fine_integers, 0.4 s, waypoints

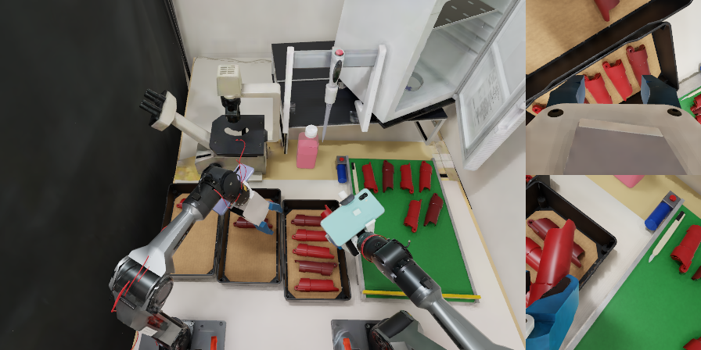R 269 -183 132, 63 15 -76, 51 -82 26, 35. L 293 13 154, 17 -39 -90, 85 -40 34, 53. Camera -117 25 1007, 56 2 -83, 1 -100 -2
26882,-18335,13229,27438,9237,10618,3499,29293,1300,15368,23142,13960,-762,5263

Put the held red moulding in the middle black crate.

25200,-12819,14522,25615,13828,10634,2862,28412,-429,16516,23239,13057,-742,5350
